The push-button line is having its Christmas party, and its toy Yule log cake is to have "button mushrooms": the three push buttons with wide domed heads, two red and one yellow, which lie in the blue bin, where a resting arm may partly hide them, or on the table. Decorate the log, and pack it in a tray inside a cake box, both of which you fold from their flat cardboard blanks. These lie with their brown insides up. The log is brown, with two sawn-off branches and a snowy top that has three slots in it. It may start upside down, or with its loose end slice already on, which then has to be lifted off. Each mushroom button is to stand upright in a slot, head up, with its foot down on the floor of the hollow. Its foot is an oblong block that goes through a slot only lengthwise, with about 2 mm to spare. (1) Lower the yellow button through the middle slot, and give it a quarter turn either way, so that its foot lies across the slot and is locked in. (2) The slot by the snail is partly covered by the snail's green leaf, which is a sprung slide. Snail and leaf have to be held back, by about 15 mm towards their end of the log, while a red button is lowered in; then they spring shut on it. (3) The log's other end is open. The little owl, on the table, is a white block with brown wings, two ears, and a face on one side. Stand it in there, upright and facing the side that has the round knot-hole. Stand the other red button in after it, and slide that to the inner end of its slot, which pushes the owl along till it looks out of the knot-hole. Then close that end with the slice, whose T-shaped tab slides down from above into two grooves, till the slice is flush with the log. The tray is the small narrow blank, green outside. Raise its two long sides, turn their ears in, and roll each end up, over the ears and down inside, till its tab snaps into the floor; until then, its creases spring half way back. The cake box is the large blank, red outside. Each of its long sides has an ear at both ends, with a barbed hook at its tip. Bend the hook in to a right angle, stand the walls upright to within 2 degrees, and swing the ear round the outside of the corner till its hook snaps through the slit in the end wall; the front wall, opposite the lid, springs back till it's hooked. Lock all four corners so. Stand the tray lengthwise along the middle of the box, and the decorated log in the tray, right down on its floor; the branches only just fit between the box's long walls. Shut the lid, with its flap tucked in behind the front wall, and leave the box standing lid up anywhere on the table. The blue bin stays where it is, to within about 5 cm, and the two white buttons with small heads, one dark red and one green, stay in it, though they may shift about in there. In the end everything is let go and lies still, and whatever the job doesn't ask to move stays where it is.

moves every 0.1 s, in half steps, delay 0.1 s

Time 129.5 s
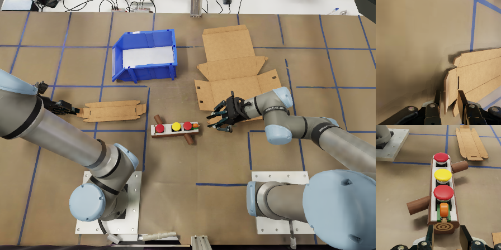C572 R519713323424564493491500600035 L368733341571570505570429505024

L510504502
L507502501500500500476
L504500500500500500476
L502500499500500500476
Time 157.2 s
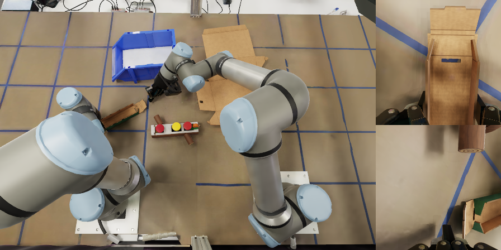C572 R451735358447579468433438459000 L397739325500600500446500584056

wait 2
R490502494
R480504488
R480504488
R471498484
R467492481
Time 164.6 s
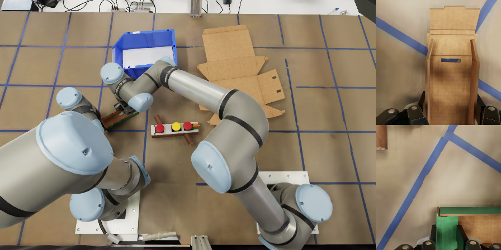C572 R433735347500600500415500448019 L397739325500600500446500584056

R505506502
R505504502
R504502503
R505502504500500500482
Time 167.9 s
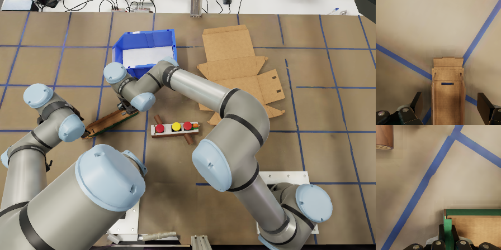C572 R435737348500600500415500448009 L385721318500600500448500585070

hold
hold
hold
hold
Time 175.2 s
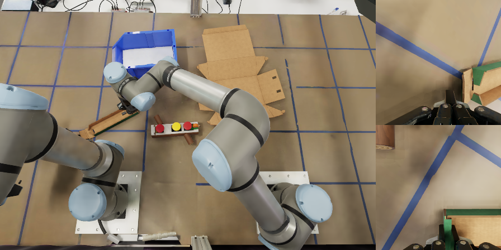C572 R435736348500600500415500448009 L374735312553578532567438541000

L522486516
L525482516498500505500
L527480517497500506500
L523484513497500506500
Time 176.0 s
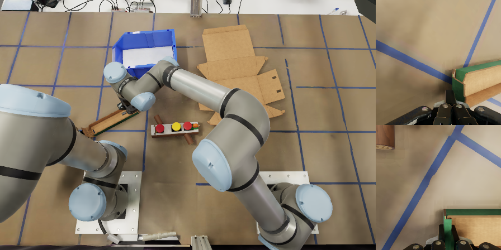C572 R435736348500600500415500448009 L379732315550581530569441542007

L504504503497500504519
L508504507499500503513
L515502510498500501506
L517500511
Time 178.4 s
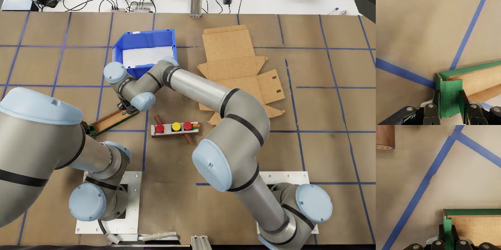C572 R435736348500600500415500448009 L386732319550582529570442542027

L504498503
hold
hold
hold
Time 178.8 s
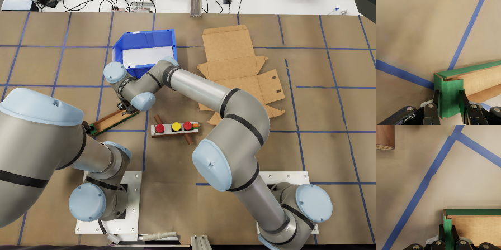C572 R435736348500600500415500448009 L387732319549582529570442542027

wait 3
L500502500495500512500
L501504502489500522500
L501504502486500525500
L501504502484500529500
L501504502482500530500
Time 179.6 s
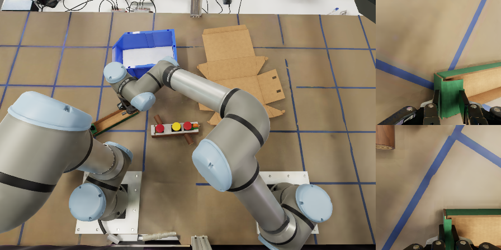C572 R435736348500600500415500448009 L387733320543587526574450545027

L501504502482500530500
L501506502481500533500
L503506501480500535500
L501506502481500533500
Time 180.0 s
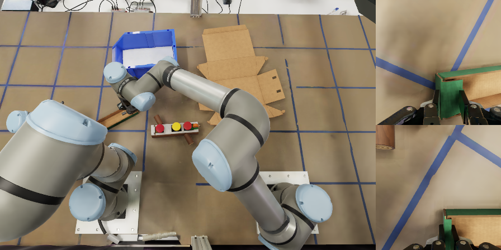C572 R435736348500600500415500448009 L387733320531593519580463548027

L501506502478500536500
L501506502478500536500
L501504502481500533500
L500504500480500535500
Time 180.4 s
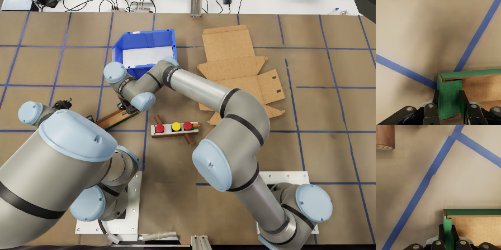C572 R435736348500600500415500448009 L388734320517598510584480550027

L500506500478500536500
L500506500481500533500
L500504500485500524500
L498502501491500516500
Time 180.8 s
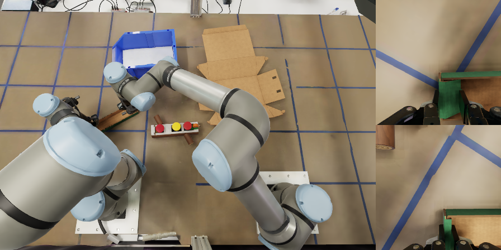C572 R435736348500600500415500448009 L388734320504600502586496551027

L498500501496500509500
hold
hold
hold
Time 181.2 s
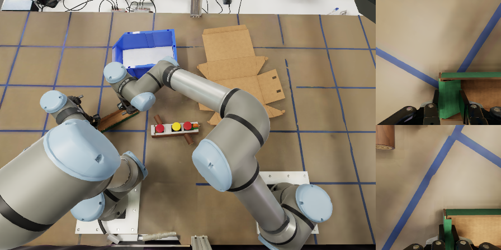C572 R435736348500600500415500448009 L388734320500600500586500551027

L497502499500500500491
L496504500500500500491
L495504498499500498491
L494504497
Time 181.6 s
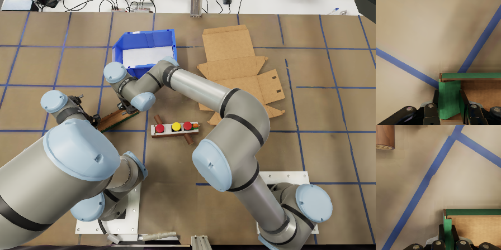C572 R435736348500600500415500448009 L387735320499600500586501551022

L494504497
L496504497
L495504496500500500482
L495504496500500500482
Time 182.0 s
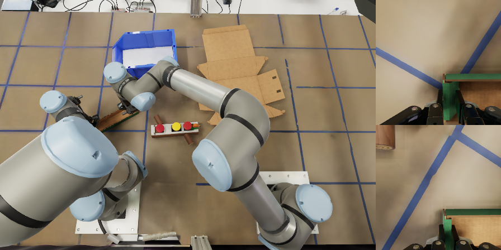C572 R435736348500600500415500448009 L387735320500600500586500551018

L494504497500500500482
L494504494
L495504496500500500490
L498502496500500500490
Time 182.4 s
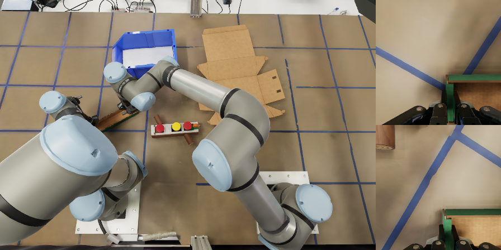C572 R435736348500600500415500448009 L386735319499600500586501551009

L499502498500500500490
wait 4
L501502497
L501502497
L501502497
L501502497
L501502497
L503502496
L503502496
L503502496
L503502496
L503502496499500498514
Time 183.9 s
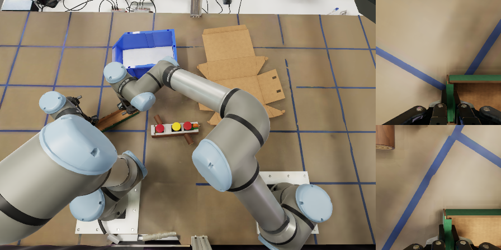C572 R435736348500600500415500448009 L386735319499600500586501551009

L503502496499500498512
L503502496499500498512
L503502496499500498512
L501490497499500498510
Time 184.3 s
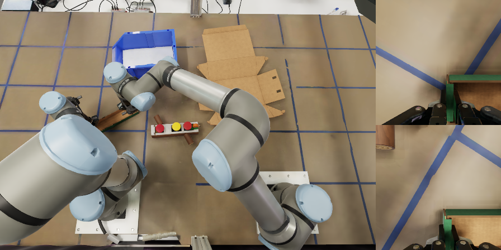C572 R435736348500600500415500448009 L386736319499600500586501551023

L501476497
L499442498
L498410501
R500494500 L500386500
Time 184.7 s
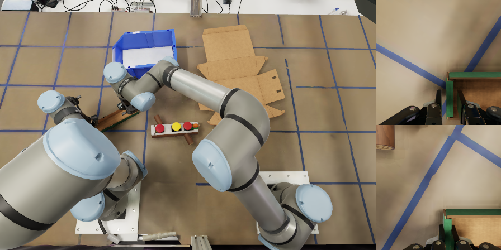C572 R435736348500600500415500448009 L386732319500600499586501551021

R500486500 L500374500
R500470500 L502380499
R500452500 L502390499
R498442501 L502414499
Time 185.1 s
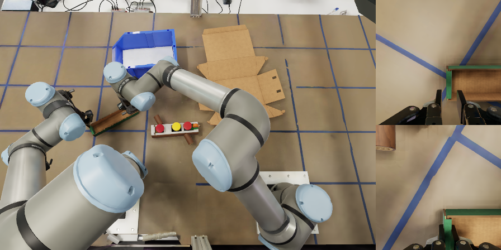C572 R435735348500600500415500448009 L386718319500600499586501551021

R498440501 L503434501
R498450501 L501458502
R498460501 L501474502
R498472501 L501486502
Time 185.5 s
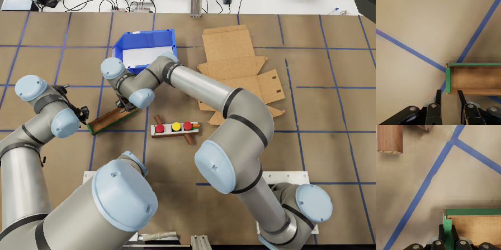C572 R435729348500600500415500448009 L386710319500600499586501551021

R498480501 L500492500
R498486501 L500496500
R498490501
R500492500
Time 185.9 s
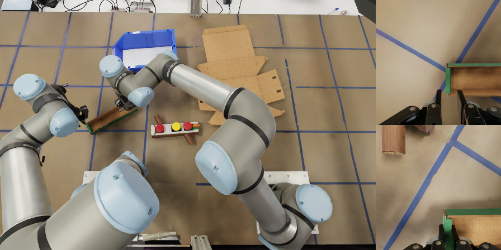C572 R435727348500600500415500448009 L386710319500600499586501551021

R499496498
hold
hold
hold
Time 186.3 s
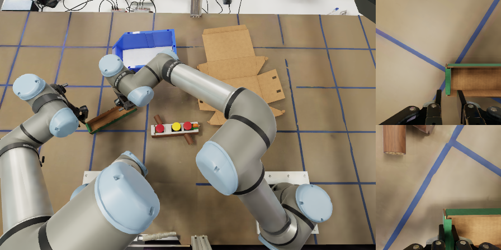C572 R435726348500600500415500448009 L386709319500600500586500551021

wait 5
R514494509500504500491
R528486515500506500491
R571464535499514498491
R608442554500522500491
R651436563500528500491
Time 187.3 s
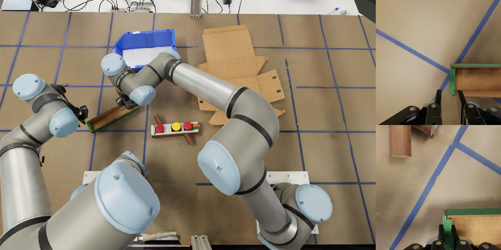C572 R439724351500600500413500451009 L386709319500600500586500551021

R684436565498532501491
R713450559498532501491 L518500500500494500500
R730464550498532501491 L534500500500488500500
R740478543497530499491 L584500501502472499511
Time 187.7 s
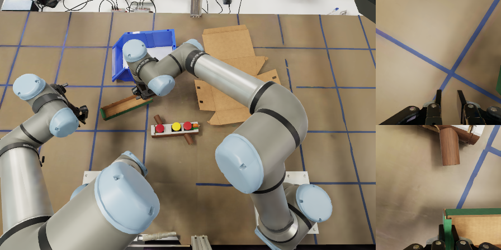C572 R462717358500600499407500463009 L386710319500600500585500552021

R746486537499528498491 L629500500502458499511
R749490534500528500491 L674502500502442499521
R750492533500528500491 L708502499500432500521
R752494532500526500491 L728502499500424500524
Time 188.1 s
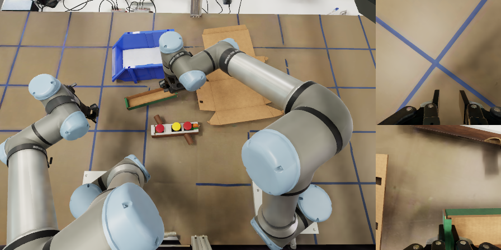C572 R491716363500600498403500474009 L402710320500600500574500567032

R752496532500526500491 L741502497500420500519
R752496532498520501491 L744502495500418500523
R752496532500514500491 L749502495500416500519
R752498532500508500491 L750500497500416500523
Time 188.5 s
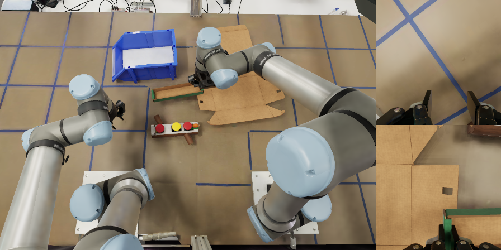C572 R521715367500600498401500484009 L430710320500600500549500587051

R752498532 L754500497500414500519
R750498533 L741502497500418500521
R750498533 L724502497500422500517
R736504531 L695504496502432499516
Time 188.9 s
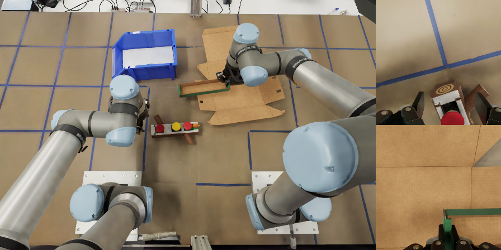C572 R551715371500600498401500485009 L458710320500600500517500598070

R722510530 L664504497502442499511
R690520526 L627508496502458499508
R663526522 L598512498500470500500
R624526516 L565510499500482500500
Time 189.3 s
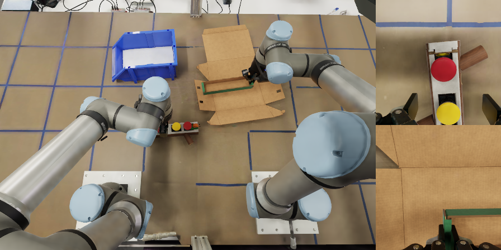C572 R576716375500600498401500485009 L477711319500600500495500600082

R592524512 L540508499500490500500
R558518508 L522504499
R536512504 L512502501
R519508501 L505500502
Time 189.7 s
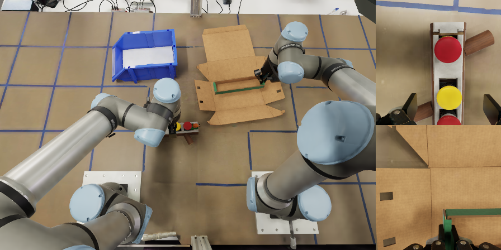C572 R586719376500600499401500485009 L482712319500600500491500600082

R512504501
R507504501
R504502500
hold
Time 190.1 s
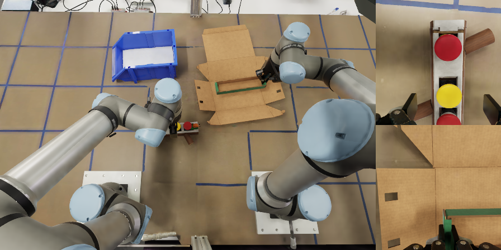C572 R587719376500600499401500485009 L482712319500600500490500600082

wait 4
R500510500
R500518500
R502546499
R502568499
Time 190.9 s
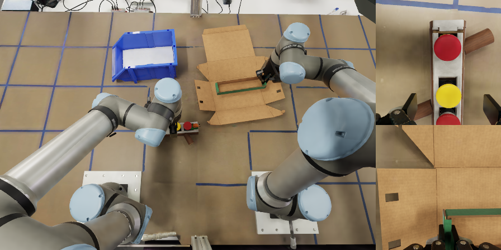C572 R588721376500600498401500485009 L482712319500600500490500600082

R502580499
R502584499
R502572499
R502558499
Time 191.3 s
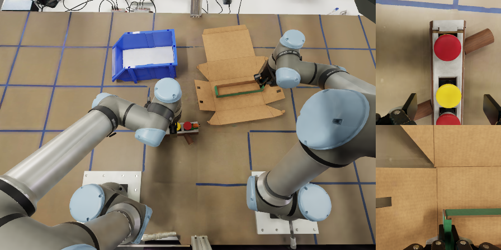C572 R588730376500600498401500485009 L482712319500600500490500600082

R499542498
R499528498
R499518498
R500510500
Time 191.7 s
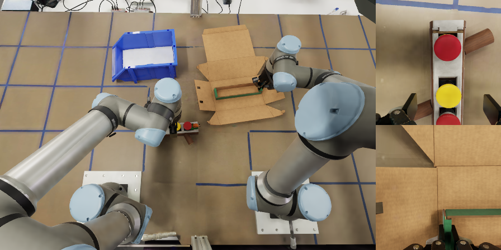C572 R588735376500600498401500485009 L482712319500600500490500600082

R500506500
hold
R499502498498500501514
R499502498498500501513
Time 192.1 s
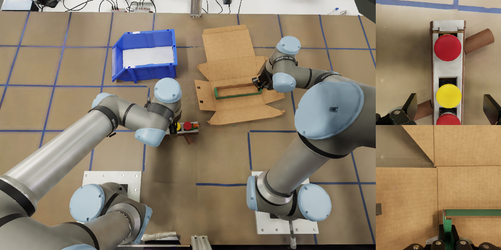C572 R588735376500600499401500485009 L482712319500600500490500600082

R499502498498500501513
R499502498498500501513
hold
hold
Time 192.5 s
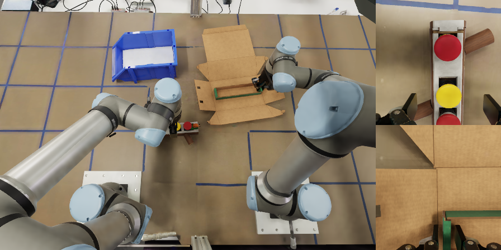C572 R588736376500600498401499485022 L482712319500600500490500600082

hold
R501484502 L500510500
R500468500 L500518500
R512426498501492502500 L500544500
R526388498500484504500 L500566500
R529398496504458512500 L500578500
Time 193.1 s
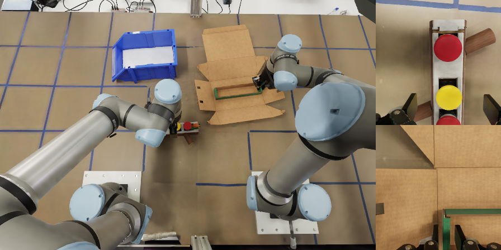C572 R589731376499600497401499484022 L482715319500600500490500600082

R531418495507434517500 L500582500
R529448496509414522500 L500580500
R529470496511402526500 L500576500
R531482495513394529500 L500568500
